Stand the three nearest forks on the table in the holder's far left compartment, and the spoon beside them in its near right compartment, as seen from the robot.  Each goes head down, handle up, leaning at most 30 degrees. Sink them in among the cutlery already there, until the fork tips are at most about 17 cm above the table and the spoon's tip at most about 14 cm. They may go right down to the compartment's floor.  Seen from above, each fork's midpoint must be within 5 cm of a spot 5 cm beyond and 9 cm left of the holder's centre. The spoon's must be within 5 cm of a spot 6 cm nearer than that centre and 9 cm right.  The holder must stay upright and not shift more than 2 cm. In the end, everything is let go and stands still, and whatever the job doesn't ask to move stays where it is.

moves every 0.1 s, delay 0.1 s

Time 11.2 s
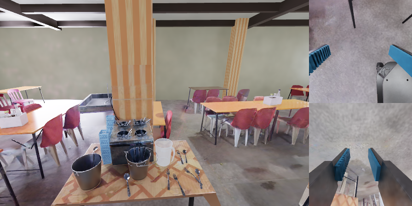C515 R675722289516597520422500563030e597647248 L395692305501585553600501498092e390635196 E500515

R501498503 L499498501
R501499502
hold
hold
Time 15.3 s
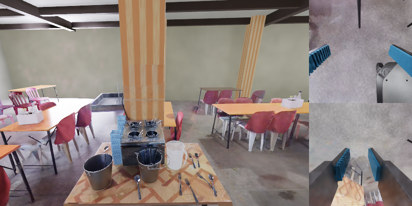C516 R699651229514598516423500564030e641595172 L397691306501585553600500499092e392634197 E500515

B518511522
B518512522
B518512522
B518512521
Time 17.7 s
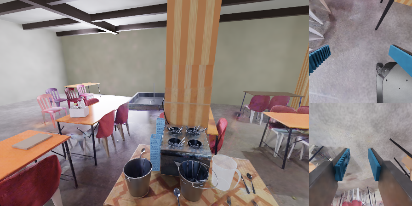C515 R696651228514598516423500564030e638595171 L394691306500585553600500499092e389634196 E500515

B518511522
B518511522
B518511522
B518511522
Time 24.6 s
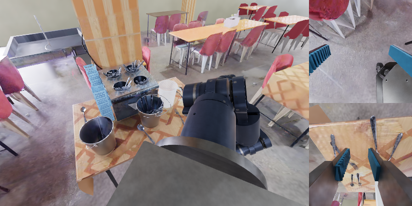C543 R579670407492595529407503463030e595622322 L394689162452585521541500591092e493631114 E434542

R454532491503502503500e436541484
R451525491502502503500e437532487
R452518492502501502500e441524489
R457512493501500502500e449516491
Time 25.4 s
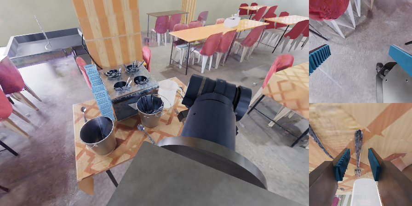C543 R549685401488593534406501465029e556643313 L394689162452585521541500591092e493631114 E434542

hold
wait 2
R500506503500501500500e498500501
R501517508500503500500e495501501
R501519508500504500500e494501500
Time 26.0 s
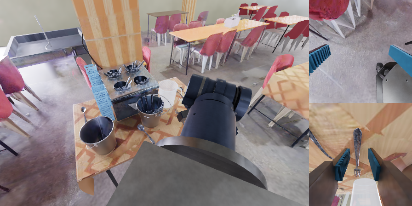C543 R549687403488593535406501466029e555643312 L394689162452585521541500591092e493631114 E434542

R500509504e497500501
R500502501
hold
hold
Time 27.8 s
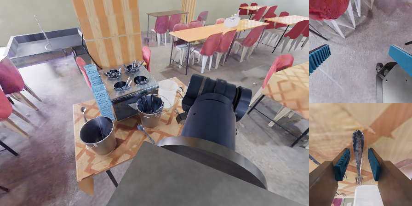C543 R548694404489593536405500468029e553643311 L394689162451585521540500591092e493631113 E434542

hold
hold
R500500500500500500494
R500499500500500500494
R500498500500500500491
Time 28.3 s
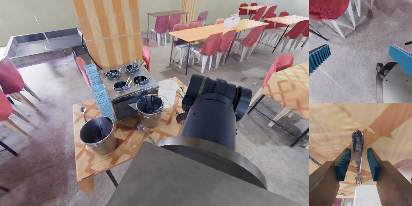C543 R548694404488593536405500468026e553643311 L394689162451585521541500591092e493631113 E434542

R500498499500500500493
R500499499500500500491
R500500500500500500493
hold
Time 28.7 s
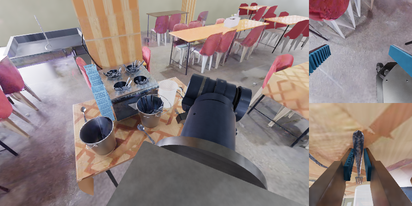C543 R548693404489593536405500469015e553643311 L394688162451585521541500591092e493631113 E434542

hold
hold
hold
R500500500500500500494
R500500500500500500494
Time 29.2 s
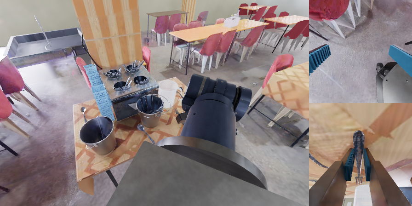C543 R548693404489593536405500469014e553643311 L394688162451585521541500591092e493631113 E434542

R500500500500500500495
R500499500500500500504e505499501
Re506499501
hold
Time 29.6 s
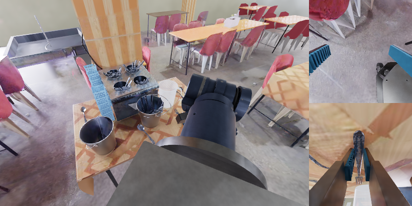C543 R548693404489593536405500468014e554643311 L394688162451585521541500591092e493631113 E434542

R501494499
R502488498
R503486498
R502489498
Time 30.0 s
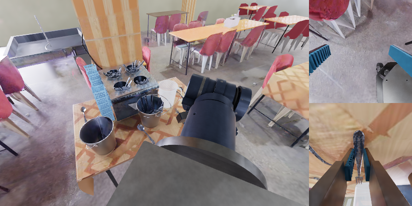C543 R549690403489593536405500468014e554643311 L394688162451585521541500591092e493631113 E434542

R504490497500508500500
R507489495500516500500
R504494496500510500500
R503494497500510500500
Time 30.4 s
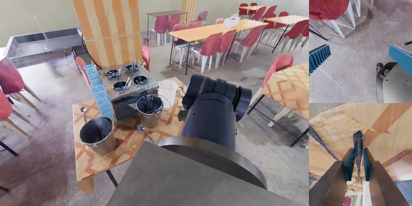C543 R552686402494593537402501481014e552643311 L394688162451585521541500591092e493631113 E434542

R506490495500515500500
R503493497500510500500
R503493497500510501500
R506490495500516500500
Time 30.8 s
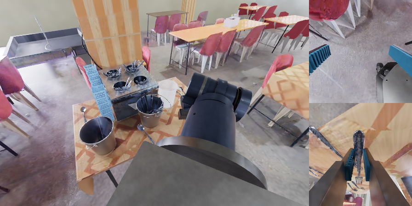C543 R553683400500593537400501498014e548644311 L394688162451585521541500591092e493631113 E434542

R504494497500510500500
hold
hold
hold
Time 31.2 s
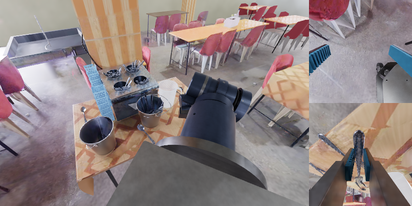C543 R554681399504593537400501509014e544644312 L394688162451585521541500591092e493631113 E434542

hold
R503490507502501501500e498501508
R512468523508501503500e490503528
R521445535513502505500e483502549
R525436533516504507500e480498560
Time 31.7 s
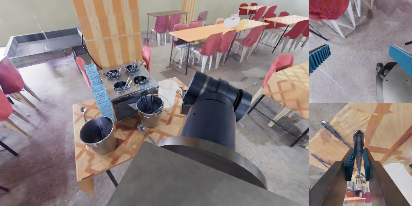C543 R558672405502590543401497510014e542645319 L394688162451585521541500591092e493631113 E434542

R523443523516504508500e481494555
R514463512511503506500e488494537
R505485505505501502500e496497515
R501497501
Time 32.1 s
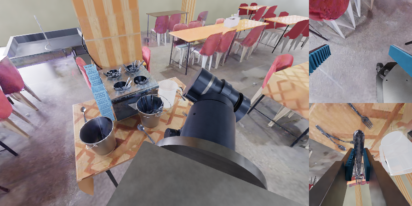C543 R566653413497581559402487513014e536644338 L394688162451585521541500591092e493631113 E434542

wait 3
R499499502e500499502
R495497507501497499500e500499504
R490494512502493497500e499498506
R485490518504489495500e498498508
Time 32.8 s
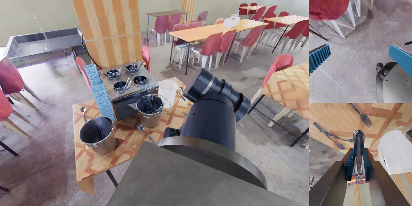C543 R565652415496580560401488509014e535643339 L394688162451585521541500591092e493631113 E434542

R480487524506486494500e496497509
R474484528507484492500e495496511
R469480532508482490500e495495513
R465477534510479489500e494494515
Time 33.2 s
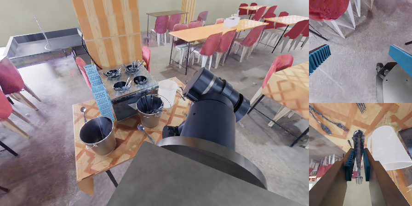C543 R555646425490575565401500486014e534642344 L394688162451585521541500591092e493631113 E434542

R460473536512477487500e493493517
R456469536513476486500e493492518
R452466535514475484500e494491520
R448463534515475482500e493490520
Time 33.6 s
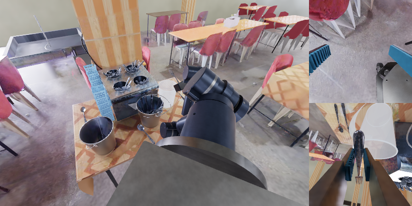C543 R537635441480566573415525454014e531639351 L394688162451585521541500591092e493631113 E434542

R444460533517474481500e493489521
R442458530519474480500e493488521
R441457526520474479500e492487521
R440456522520475478500e492485522
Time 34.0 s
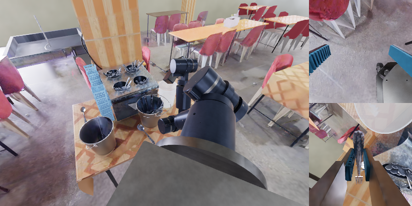C543 R513618455468554578451561438014e528634359 L394688162451585521541500591092e493631113 E433542

R439456518521476477500e493484522
R439457514522476476500e493484521
R440459510523477475500e494483520
R442461507524479475500e494483519
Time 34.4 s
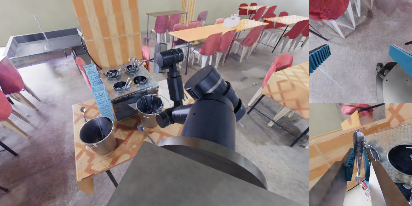C543 R487600462456543579501588453014e525628369 L394688162451585521541500591092e493631113 E433542

R444464504524480476500e494482518
R446467502523481475500e495481518
R449471501523483475500e495481517
R453474500523484476500e496482515
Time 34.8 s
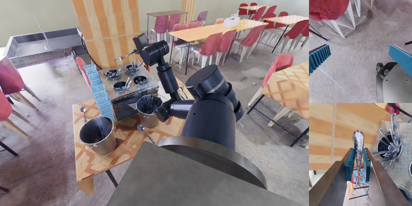C543 R463585464447534578545589492014e523620376 L394688162451585521541500591092e493631113 E433542

R457478499523485477500e497483514
R461482499522487478500e498483513
R464486499520489478500e498483512
R469488500519490479500e498483511
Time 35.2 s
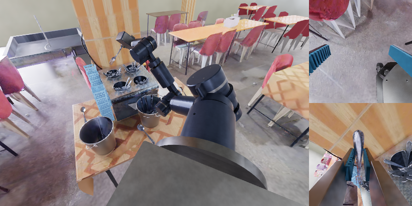C543 R444577464441529576571563531014e521613382 L394688162451585521541500591092e493631113 E433542

R473490501518490481500e499485509
R476493502517491482500e500487508
R479495502515493484500e500488507
R483496502513494486500e500489506
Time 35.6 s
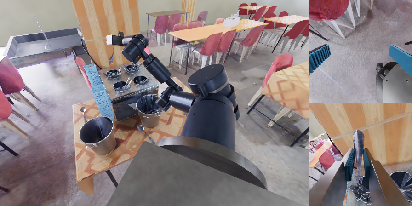C543 R433574464438526574578529555014e521607386 L394689162451585521541500591092e493631113 E433542

R487497502512495488500e500491505
R490498503510496490500e500492504
R492499503507497492500e500493504
R494500502505498494500e500494503
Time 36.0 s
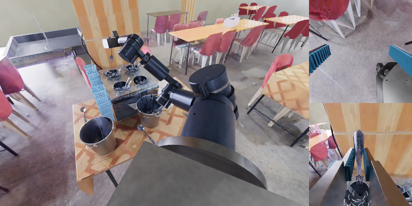C543 R427573465438525574577506563014e521603388 L394689162451585521541500591092e493631113 E433542

R497500501503499497500e500497501
Re500499500
hold
hold
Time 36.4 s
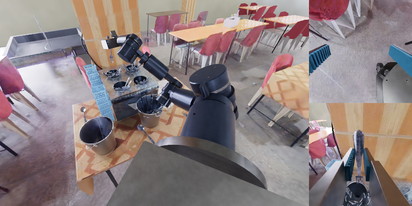C543 R426573465437525574576501564014e520602388 L394689162451585521541500591092e493631113 E433542

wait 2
R495511502499500498500e498501499
R485541508496500495500e494506495
R477573511493500493500e490512490
R476590509492500491500e488514487
R481587504493500491500e490513487
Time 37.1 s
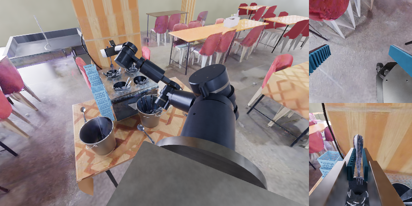C543 R419593469440535572577499564010e518605386 L394689162451585521541500591092e493631113 E433542

R489560501496500494500e493509491
R496524500499500497500e497503496
R499504500
hold
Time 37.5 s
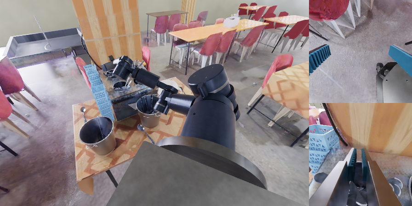C543 R415614470443543570576497564009e515608383 L394689162451585521541500591092e493631113 E433542

hold
hold
R502496497500500500520
R504491494500500500520
R504492495500500500506
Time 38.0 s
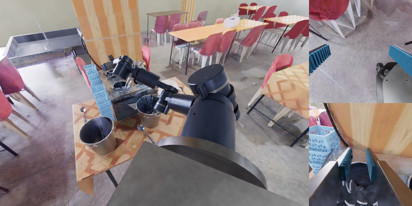C543 R416612469443543570576496564026e515608383 L394689162451585521541500591092e493631113 E433542

R505492495
R506490494
R505492496
R502497498
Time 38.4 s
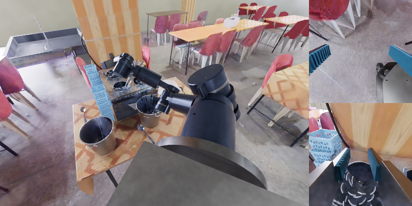C543 R418608467443542570576497564029e517608383 L394689162451585521541500591092e493631113 E433542

hold
hold
hold
R501500499499500501500e500501500
R501498495495501506500e502504498
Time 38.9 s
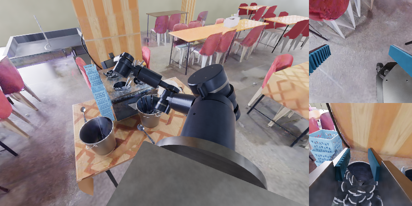C543 R418608466443542570577497564029e517608383 L394689162451585521541500591092e493631113 E433542

R504497491491503511500e504509495
R508495488488504516500e507515492
R514493487484506521500e510519489
R522491489481508525500e512522486
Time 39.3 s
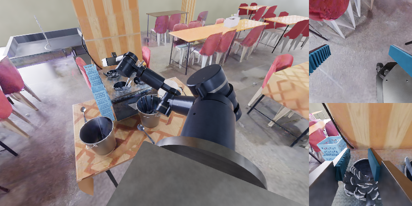C543 R421606463438541567578522559029e520613381 L394689162451585521541500591092e493631113 E433542

R532490492479510528500e515525483
R544489495478512530500e518526480
R557490499477514532500e520527478
R570492504476517533500e522526475
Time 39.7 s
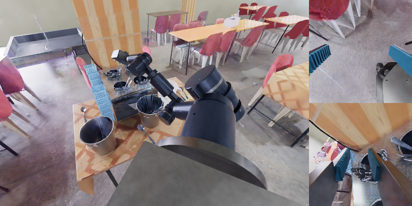C543 R437600460433533566565569532029e526623374 L394689162451585521541500591092e493631113 E433542

R582494507477519533500e523525474
R594495506479520532500e525523471
R603498504480521531500e526521470
R609500500483522530500e526518469
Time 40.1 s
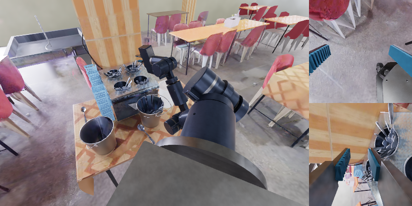C543 R474597462439523576524596490029e536633362 L394688162451585521541500591092e493631113 E434542

R610500494486523528500e526516468
R608500488489523525500e525513469
R602498483492521522500e523510471
R592496479494519519500e521507474
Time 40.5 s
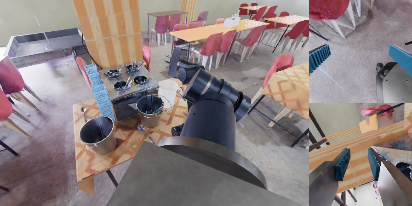C543 R520596458459517590477593472029e546640349 L394688162451585521541500591092e493631113 E434542

R578495477496517516500e518505477
R562496479498514512500e514503480
R546496483499510508500e510502486
R526497489500505504500e506501492
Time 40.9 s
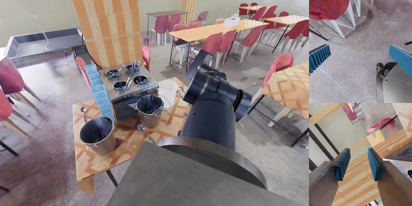C543 R550595449477514596451584476029e553642340 L394688162451585521541500591092e493631113 E434542

R510499495e503500497
R502500499
hold
hold
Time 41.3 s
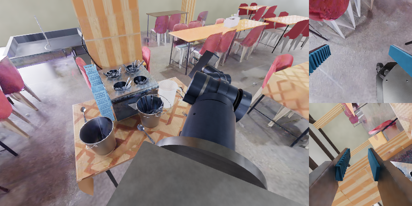C543 R554594447479514597448582477029e555642338 L394688162451585521541500591092e493631113 E434542

hold
R498507500497500500500e504499498
R490527501491497502500e515498492
R483554499482493504500e529496483
R483580491473493506500e542491477
R491599479466495506500e550485471
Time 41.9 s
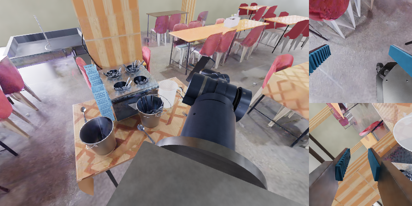C543 R550610447472531591446573459029e563640333 L394688162451585521541500591092e493631113 E434542

R504611463461499506500e555478468
R521613447458505506500e555471467
R536604435459511505500e552466468
R546587430462515502500e545464472
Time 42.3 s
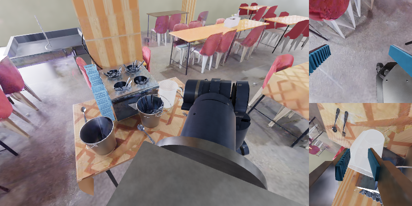C543 R553656429468572561437532429029e584631321 L394688162451585521541500591092e493631113 E434542

R549567433468515500500e537465478
R543545444476513500500e527471483
R528524465486509499500e515482490
R511508487495503499500e506493497
